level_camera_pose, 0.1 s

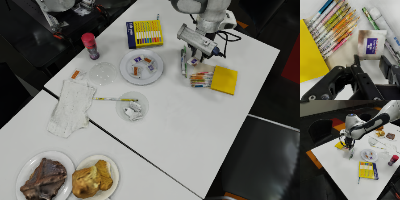R 201 659 548, 0 100 -1, -74 1 67, 38. Camera 716, 0 89 46, 100 0 0
R550665387500600499426501567038

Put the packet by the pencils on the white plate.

R545665387500600499432501573023
